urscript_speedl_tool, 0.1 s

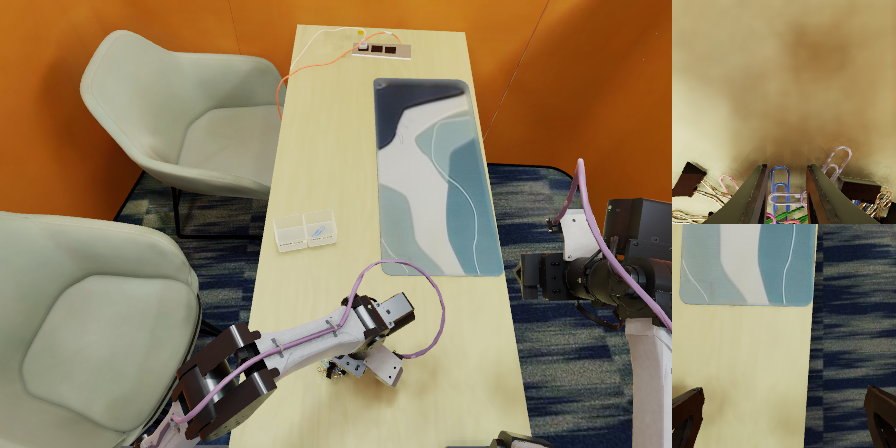R 352 604 257, 0 89 46, 100 -1 2, 90. L 51 886 183, 0 100 -1, -52 -1 -86, 20. Camera 899, 1 87 50, 100 -1 0

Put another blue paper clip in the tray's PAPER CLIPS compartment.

speedl(in_tool([0.000, 0.000, 0.000, 0.00, 0.00, 0.00]), a=5) # right
rq_move(0) # right
speedl(in_tool([0.019, 0.009, 0.031, -0.08, -0.10, -0.01]), a=5) # left
rq_move(200) # left
